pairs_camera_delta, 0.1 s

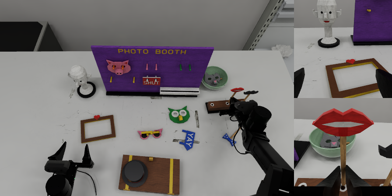R 387 7 926, -9 -65 75, 99 -10 4, 6. L -287 194 824, 5 -81 59, 100 3 -5, 88. Camera 908, -1 -49 -87

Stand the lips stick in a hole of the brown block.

R: position x=+0 y=+9 z=+13 rotation rx=-0.7 ry=-0.2 rz=+0.1 grip=-6 | L: position x=+0 y=+0 z=+0
